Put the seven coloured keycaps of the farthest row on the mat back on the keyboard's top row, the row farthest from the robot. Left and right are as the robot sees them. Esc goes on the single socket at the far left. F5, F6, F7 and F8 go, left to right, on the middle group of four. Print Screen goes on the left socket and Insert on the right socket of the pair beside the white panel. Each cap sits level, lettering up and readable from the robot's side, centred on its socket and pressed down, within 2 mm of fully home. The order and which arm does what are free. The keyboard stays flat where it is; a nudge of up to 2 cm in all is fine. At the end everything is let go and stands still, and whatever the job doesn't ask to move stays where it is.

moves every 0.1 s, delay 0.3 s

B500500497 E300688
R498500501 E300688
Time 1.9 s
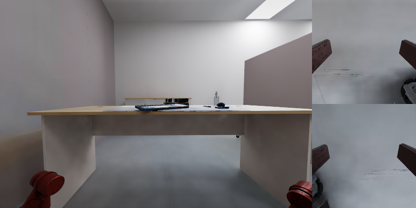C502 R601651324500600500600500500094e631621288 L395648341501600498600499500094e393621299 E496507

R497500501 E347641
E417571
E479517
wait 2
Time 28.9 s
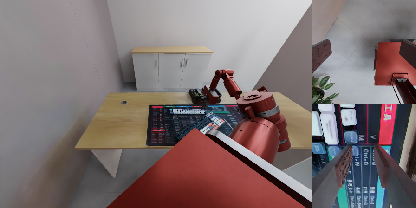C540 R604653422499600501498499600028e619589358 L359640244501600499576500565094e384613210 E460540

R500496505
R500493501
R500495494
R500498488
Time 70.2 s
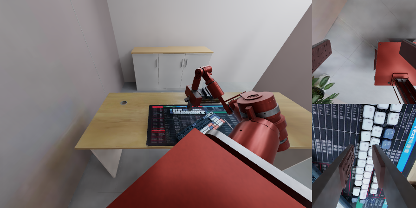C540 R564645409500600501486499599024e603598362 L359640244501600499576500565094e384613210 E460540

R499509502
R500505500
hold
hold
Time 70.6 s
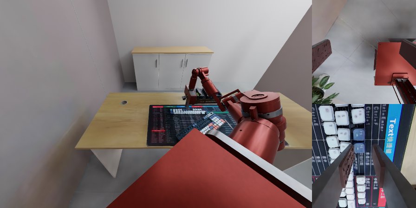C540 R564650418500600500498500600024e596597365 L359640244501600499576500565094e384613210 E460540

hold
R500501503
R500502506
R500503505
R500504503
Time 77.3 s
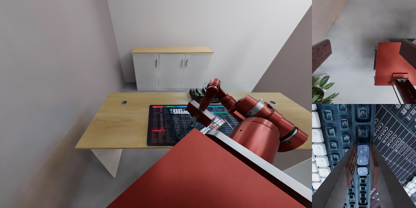C540 R562647368493599510441488580015e623603342 L359640244501600499576500565094e384613210 E460540

hold
R501500501500500500514
R500500500500500500508
hold
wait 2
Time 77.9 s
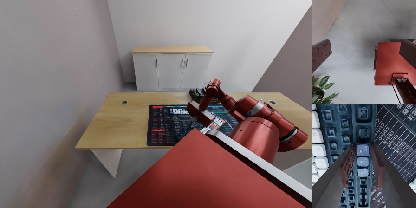C540 R563648368493599509441488580024e623603341 L359640244501600499576500565094e384613210 E460540

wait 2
R501495500
R501489499
R496491505
R492494512
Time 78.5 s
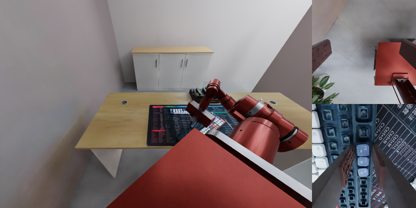C540 R563648368493599509441488580024e623603342 L359640244501600499576500565094e384613210 E460540

R494498508
R498501502
R499504501
R500505501
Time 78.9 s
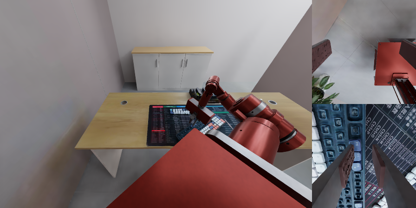C540 R561644371493599510441488580024e620603345 L359640244501600499576500565094e384613210 E460540

R500505500
R500505500
R500504500
R499503500
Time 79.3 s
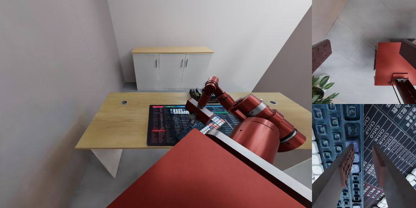C540 R561646371494599510441488580024e620604345 L359640244501600499576500565094e384613210 E460540

hold
hold
hold
hold
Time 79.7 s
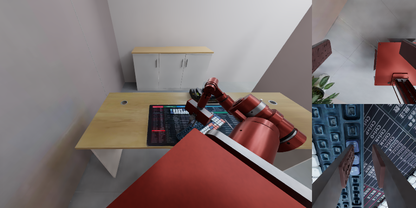C540 R561648371494599510441488580024e620604344 L359640244501600499576500565094e384613210 E460540

hold
R501498500
R500496500
R499493509499503499500
R499490518499506499500
R498489535498513499500
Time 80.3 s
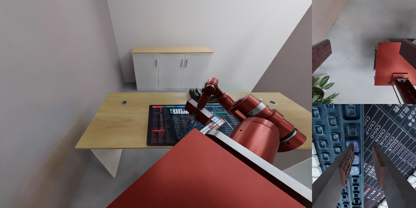C540 R561647371493599510441488580024e619604345 L359640244501600499576500565094e384613210 E460540

R498490549497519498500
R497494558497522499500
R496498564497524499500
R496503560496522499500
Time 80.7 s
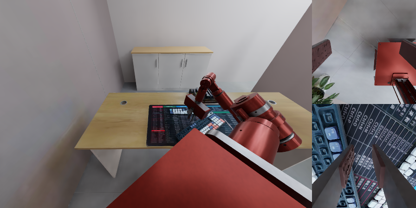C540 R561644383497600507454492588024e612603351 L359640244501600499576500565094e384613210 E460540

R496507555497520500500
R498513538498514500500
R497516524498508500500
R499513512499504500500
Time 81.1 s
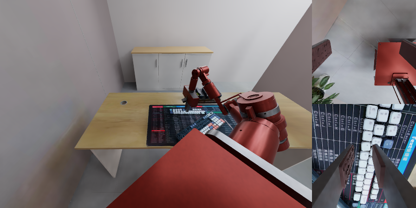C540 R560645408500600502487498599024e598600362 L359640244501600499576500565094e384613210 E460540

R499509503
R499504500
hold
hold
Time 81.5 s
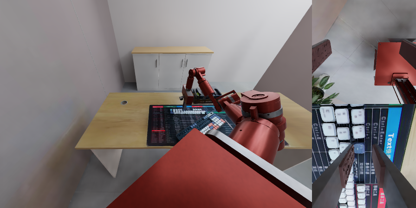C540 R559650418500600500498500600024e592599366 L359640243501600499576500565094e384613210 E460540

hold
R500501503
R500502507
R500503506
R500504503
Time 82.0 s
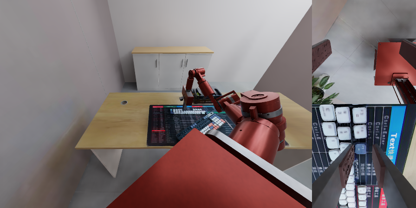C540 R559652417501600500498500600024e592599365 L359640244501600499576500565094e384613210 E460540

R500504501
R500503500
hold
hold
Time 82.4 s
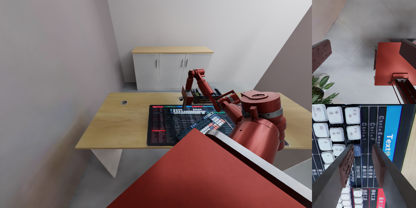C540 R559653419500600500498500600023e591599366 L359640244501600499576500565094e384613210 E460540

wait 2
R501500503
R501500507
R501500509
R501500510
R501497506
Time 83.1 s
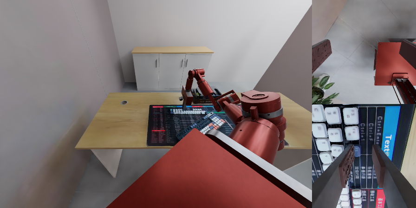C540 R558653420500600500498500600023e590598366 L359640244501600499576500565094e384613210 E460540

R500493501
R500495494
R500498488
R501502490
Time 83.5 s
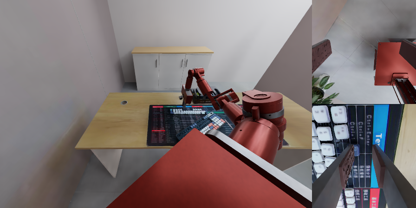C540 R559653423500600500498500600023e589597367 L359640244501600499576500565094e384613210 E460540

R501504495
R500505498e497506496
R500507500e496506497
R500505500
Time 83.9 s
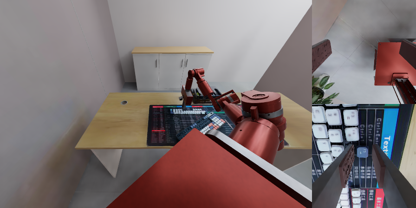C540 R558653420500600500497500600023e590599366 L359640244501600499576500565094e384613210 E460540

R500503499
R500501500500500500477
R500500500500500500477
R500500500500500500486
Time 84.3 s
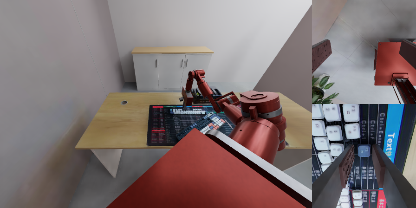C540 R559655419501600500498500600023e590600365 L359640244501600499576500565094e384613210 E460540

R500500500500500500486
R500499500500500500486
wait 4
R501495500
R501489500
R501480493501498500490
R500473486501495500490
R500475471501491500490
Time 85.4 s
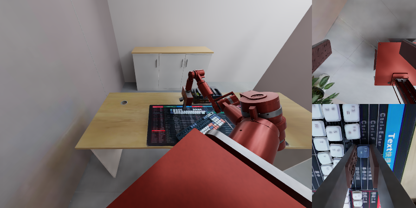C540 R559654419500600500498500600015e590600365 L359640244501600499576500565094e384613210 E460540

R500478458503487500490
R501489446503483500490
R500498439503481501490
R501502437503481501490
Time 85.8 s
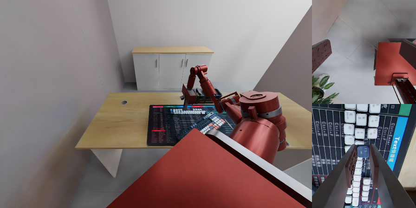C540 R558643410500600503487497599015e594600363 L359640244501600499576500565094e384613210 E460540

R501501438503480501490
R501501445502482501490
R501501452502485501490
R500503467502490501490
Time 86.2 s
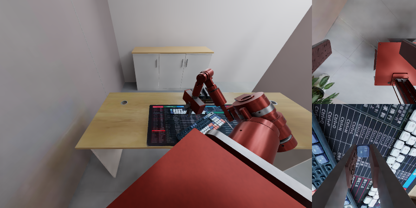C540 R558641384496600507459492591015e606606353 L359640244501600499576500565094e384613210 E460540

R500505479501494500490e514496492
R500506490e512494496
R501507498
R501504500
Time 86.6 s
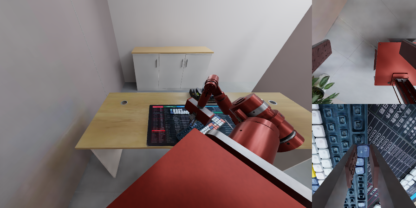C540 R559642366494599509442489581015e613608346 L359640244501600499576500565094e384613210 E460540

hold
hold
hold
R500502500
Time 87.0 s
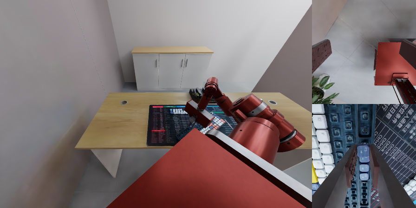C540 R559644364494599509441489580015e616607345 L359640244501600499576500565094e384613210 E460540

R500503501
R500503501
R500504501
R500504500
R500503500
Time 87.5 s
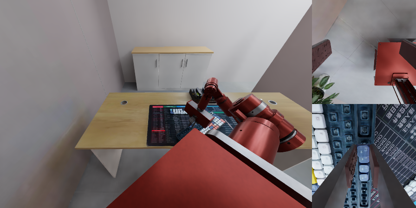C540 R559645364494599509441489580015e616607344 L359640244501600499576500565094e384613210 E460540

R500503500
R500503500
R500502500
R500502500
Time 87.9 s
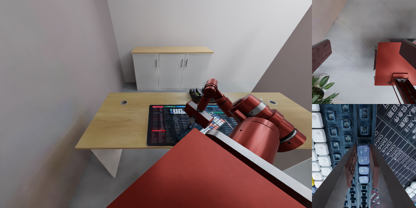C540 R559647365494599509441489580015e617607343 L359640244501600499576500565094e384613210 E460540

R500501500
hold
hold
hold
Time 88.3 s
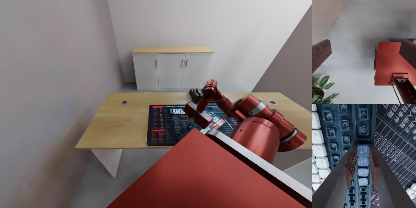C540 R558648365493599509441488580015e617607343 L359640244501600499576500565094e384613210 E460540

R500500500500500500514
R500500500500500500508
hold
hold
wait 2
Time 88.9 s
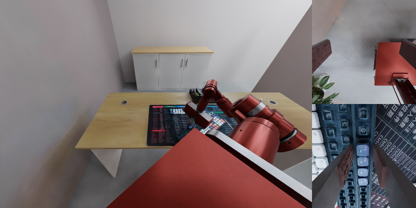C540 R558648365493599510441488580025e617607343 L359640244501600499576500565094e384613210 E460540

hold
R500494500
R500489499
R496491506
R492494512
R494498508
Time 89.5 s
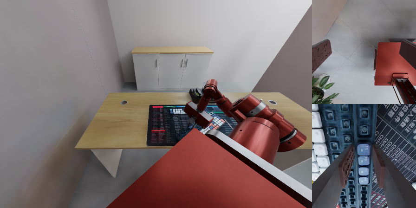C540 R559647365494599509441489580024e617607344 L359640244501600499576500565094e384613210 E460540

R498502502
R500504500
R500505500
R500505500
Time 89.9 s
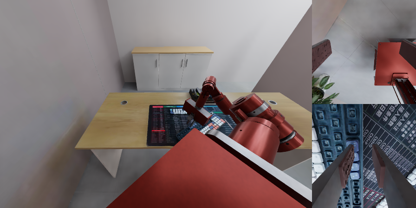C540 R557645368494599510441488580024e613607347 L359640244501600499576500565094e384613210 E460540

R500504500
R499504500
R499504501
hold
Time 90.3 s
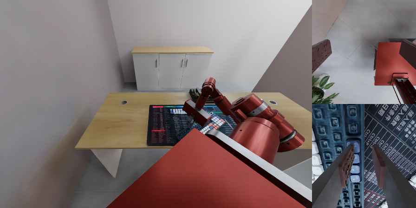C540 R557647368494599510441489580024e614608346 L359640244501600499576500565094e384613210 E460540

hold
hold
hold
hold
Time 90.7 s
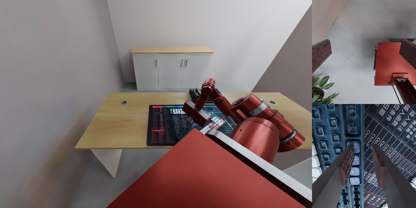C540 R557648368494599510441489580024e615608345 L359640244501600499576500565094e384613210 E460540

R501498500
R501496500
R497492506499502500500
R493489513499505500500
R485489527499510499500
R480490539498513499500
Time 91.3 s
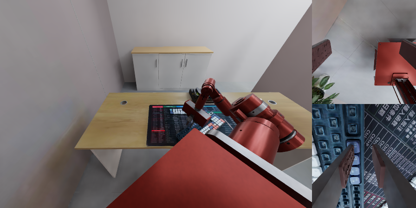C540 R557647369494599509442489580024e613608346 L359640244501600499576500565094e384613210 E460540

R474494548497516499500
R470498554497519499500
R470498556497520499500
R469498557497520500500
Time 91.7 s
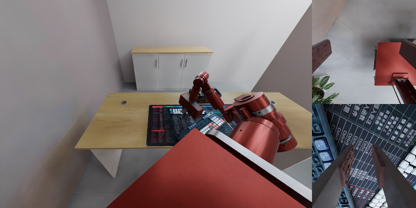C540 R550643382497600507456492589024e600607355 L359640244501600499576500565094e384613210 E460540

R472503550498517500500
R476508543498514500500
R484512530498510500500
R489515518499506500500
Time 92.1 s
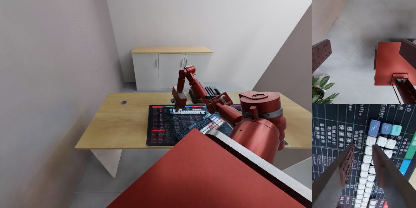C540 R537644406500600502484498599024e581602366 L359640243501600499576500566094e384613210 E460540

R494513508
R499510501
R500505500
hold
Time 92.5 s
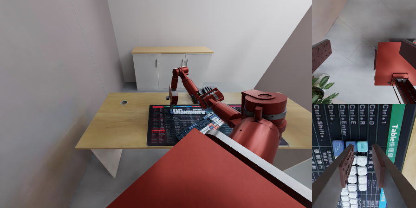C540 R531650417500600499498501600024e571597369 L359640243501600499576500566094e384613210 E460540

hold
hold
R501500503
R501501506
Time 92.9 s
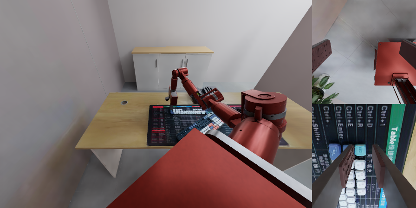C540 R531651417500600500498500600024e570597369 L359640244501600499576500565094e384613210 E460540

R501503505
R501504504
R501504501
R500503500
Re495503497
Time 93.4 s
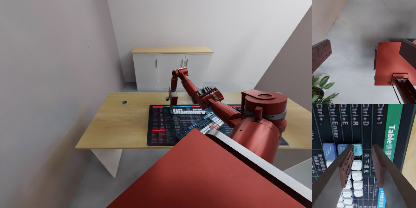C540 R531653419500600499498501600024e570597369 L359640244501600499576500565094e384613210 E460540

Re495503498
hold
hold
hold
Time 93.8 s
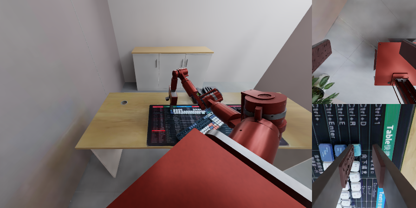C540 R531653419500600500498500600024e569598369 L359640244501600499576500565094e384613210 E460540

R500500504
R499500509
R499500512
R499500513
R500496507
